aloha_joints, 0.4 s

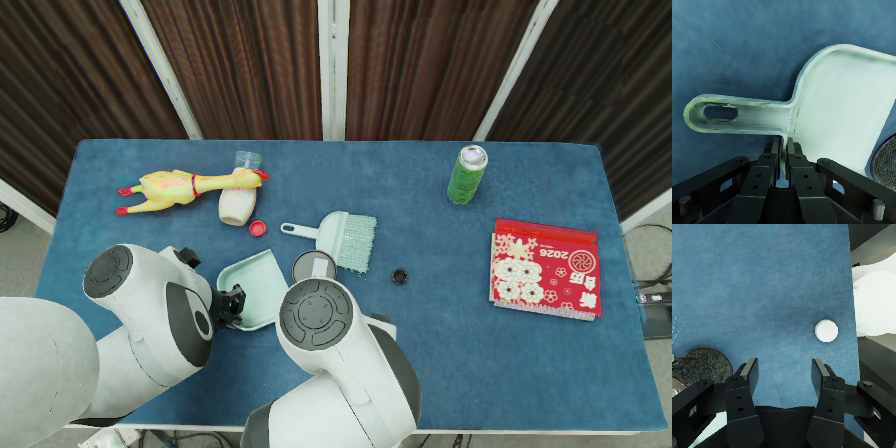R joints 12 -8 28 -157 7 149 88, 307 -6 118, 0 -1 -100, -99 16 -1, 48. L joints 12 9 -23 -158 -43 166 -54, 370 174 29, 1 -23 -97, 64 -75 19, 5. Camera 221 -31 873, 38 3 -93, 4 -100 -1
[0.207, 0.155, -0.407, -2.760, -0.750, 2.897, -0.940, 0.06, 0.206, -0.146, 0.491, -2.744, 0.119, 2.607, 1.533, 0.56]

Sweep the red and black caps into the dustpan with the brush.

[0.207, 0.155, -0.407, -2.760, -0.750, 2.897, -0.940, 0.00, 0.145, 0.007, 0.462, -2.551, -0.021, 2.547, 1.567, 0.56]
